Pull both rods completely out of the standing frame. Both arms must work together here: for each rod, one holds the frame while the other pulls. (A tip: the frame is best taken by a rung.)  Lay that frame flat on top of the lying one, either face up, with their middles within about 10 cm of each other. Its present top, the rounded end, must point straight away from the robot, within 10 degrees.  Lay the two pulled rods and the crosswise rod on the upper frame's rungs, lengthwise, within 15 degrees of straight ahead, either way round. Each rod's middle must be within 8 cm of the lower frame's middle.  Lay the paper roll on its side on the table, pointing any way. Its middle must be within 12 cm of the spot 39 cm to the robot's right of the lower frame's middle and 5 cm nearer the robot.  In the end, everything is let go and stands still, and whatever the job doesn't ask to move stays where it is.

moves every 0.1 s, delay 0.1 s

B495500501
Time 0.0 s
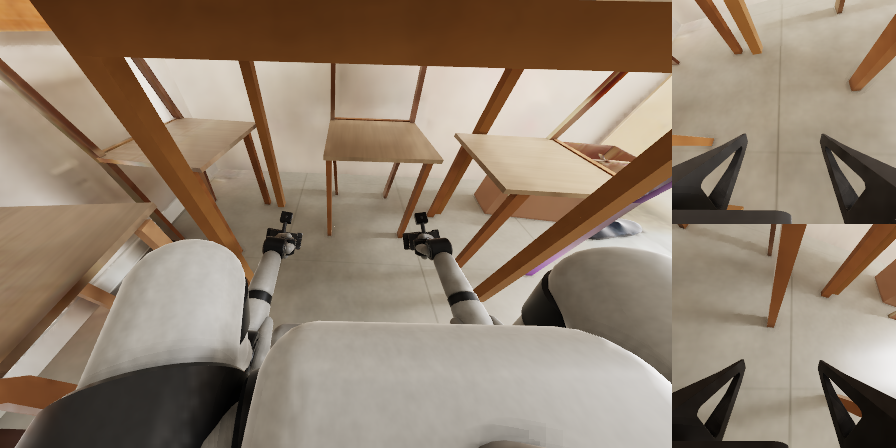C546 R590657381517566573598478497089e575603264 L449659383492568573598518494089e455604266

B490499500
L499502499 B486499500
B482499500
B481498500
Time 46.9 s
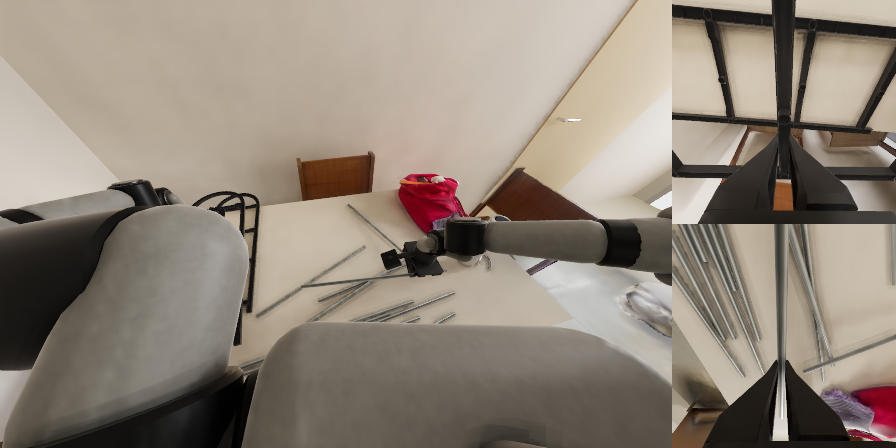C546 R560628320501600500489500599008e613531271 L394623346500600501529501404012e409536263

B507518482
B507518482
B508518482
B506513487
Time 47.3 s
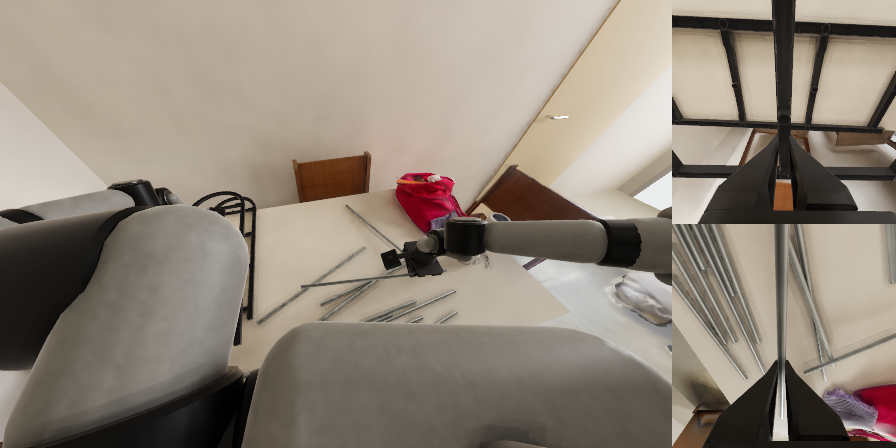C547 R556632321501600500489500599008e609535272 L390627346500600501530501404012e406540263

B504509492
B502505497
hold
hold
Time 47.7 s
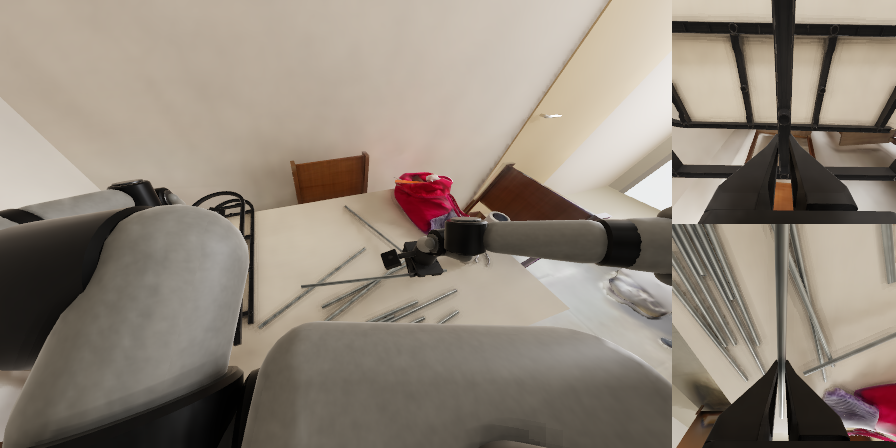C547 R558631321501600500488500599008e611534273 L391625345500600501530501405012e408540262

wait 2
L498513506500501500490
L497527513
L501524510
L505526511500502498490
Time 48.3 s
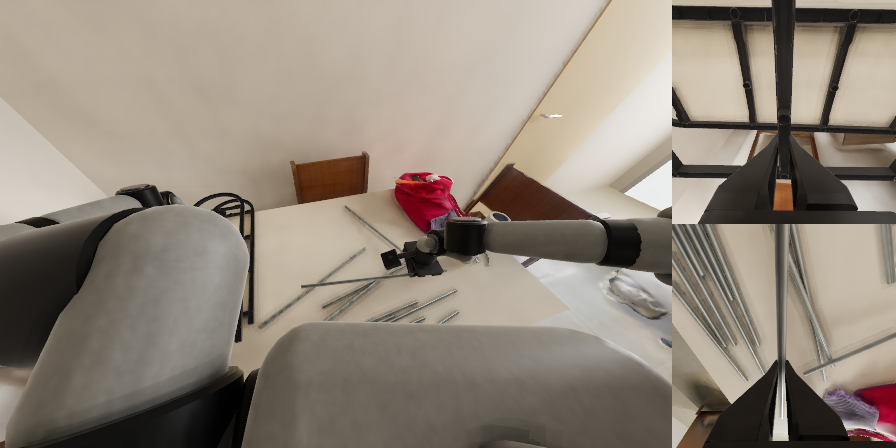C547 R561629319501600500488500599008e615531270 L394631345500600500531500405012e412545263

L499527515501503499490
L499519514
L505518509
L502516510
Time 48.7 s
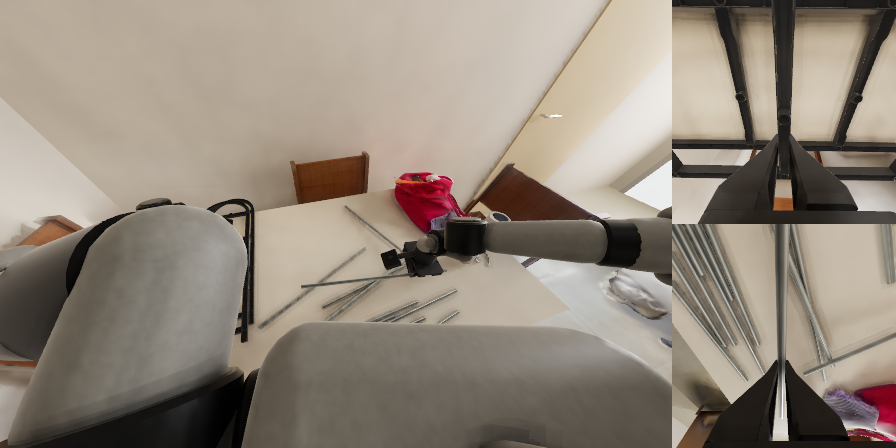C547 R561629319501600500488500599008e615531270 L393640348500600500528500404012e415555266

L499514506
L504512504
L502510504
L500510503
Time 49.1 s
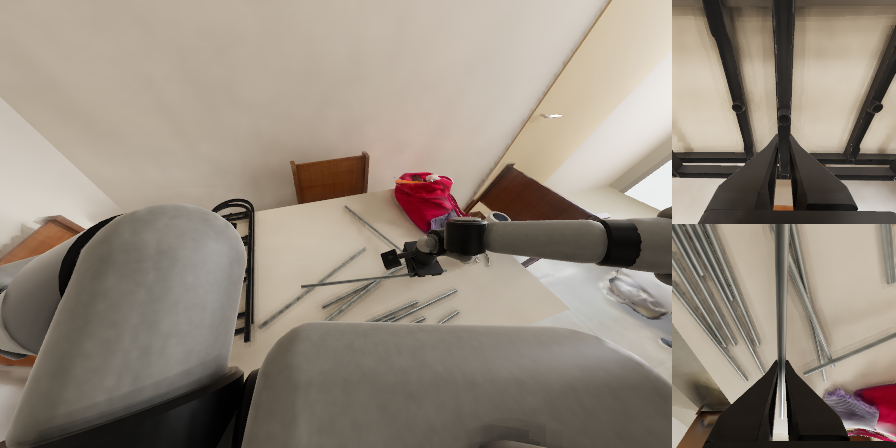C547 R561629319501600500488500599008e615531270 L393646349500600500528500404012e418559269

L500505503501501500519
L502501503502501500519
L502499504502501500516
L501499502
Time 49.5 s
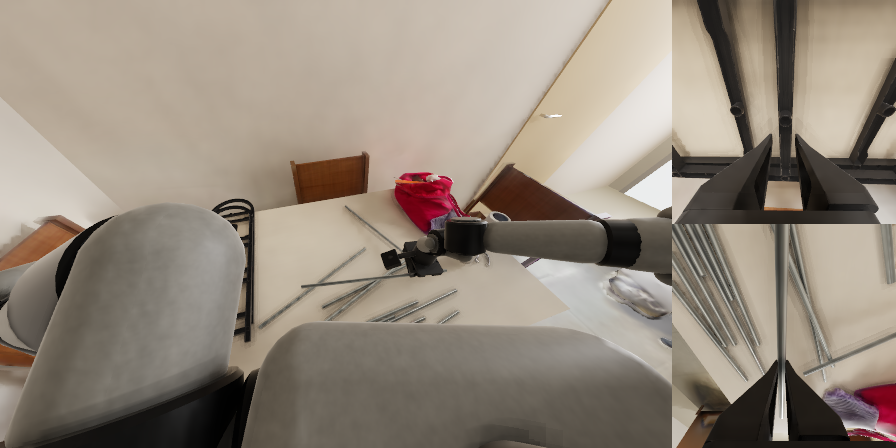C547 R561629319501600500488500599008e615531270 L393647350500600501528501404029e418560270

hold
hold
hold
R490499511500499500493 L500487501
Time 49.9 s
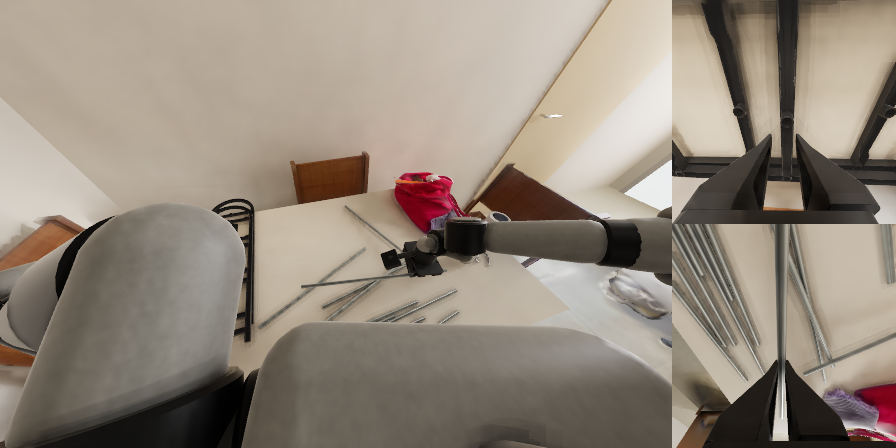C547 R561629319501600500488500599008e614532271 L393647351500600501528501404029e418559269

R479498521500497501493 L501475500
R470496527500495501493 L498468499
R480496517500497500493e487503518 L496479498
R480497517500497500493 L505482497499499498500
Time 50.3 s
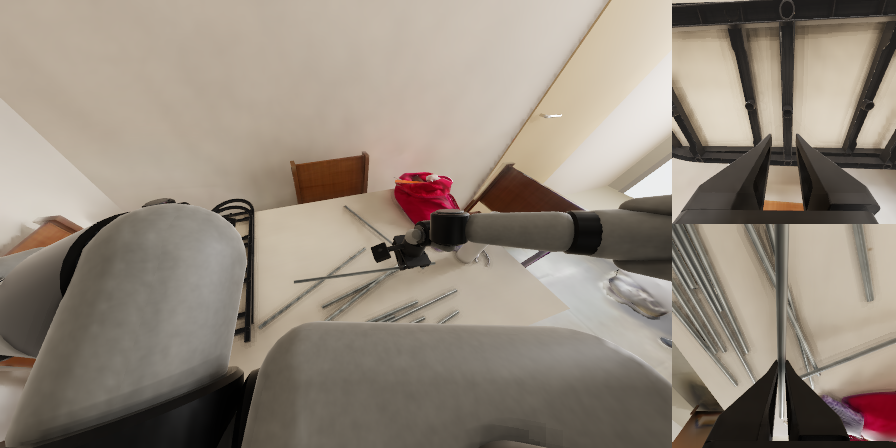C547 R553628326500600500483500599008e610535278 L392638352499600503527503404029e415554267

R478496523500497500493 L515480495499499496500
R471497525499496500493 L520476495500499495500
R478496517500497501493 L507484494
R480496517501496501493 L513489494500499496500
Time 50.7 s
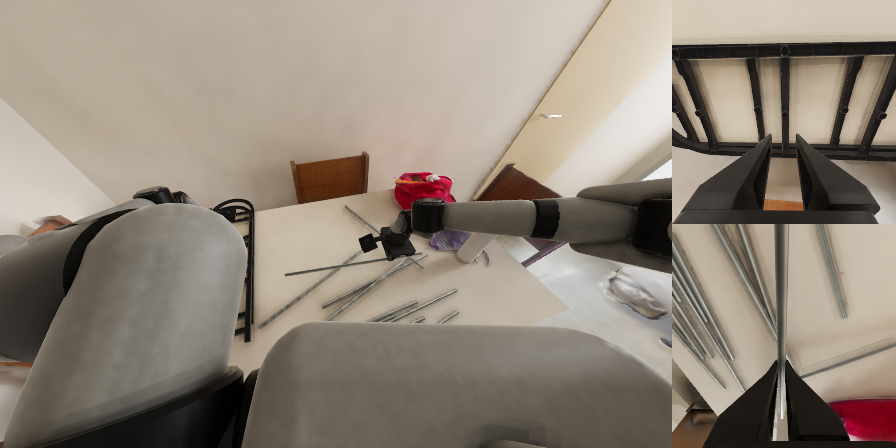C547 R545628334500600499481501598008e604537285 L399629351505600504528503404029e413548264

R479497522501496500493 L525490494501498493500
R471495529501495500493 L534487495502499492500
R477495518501496500493 L518491497501499496500
R479496517501496500493 L516492496501498496505
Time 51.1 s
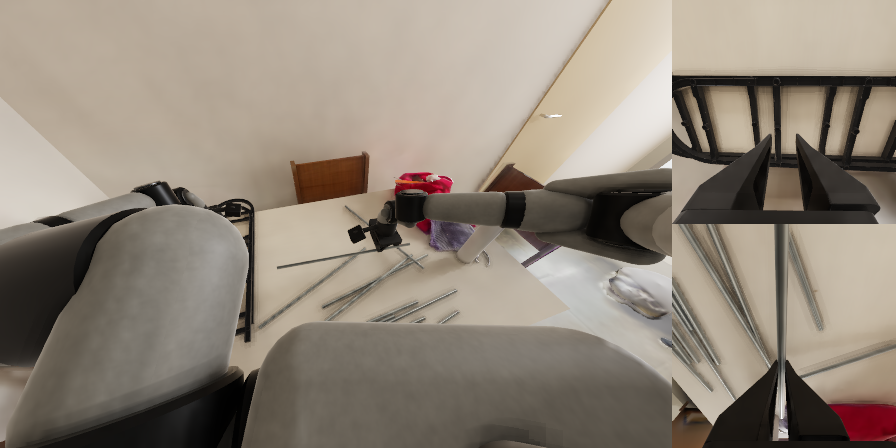C547 R537627342500600499477501597008e597540291 L410625350514599507528502404029e412542262

R477496522500496500493 L525491495501498493505
R471495529501495501493 L533487495502499492500
R477495517501495501493 L519492496501499495500
R479497516500496500493 L517492496501498496500
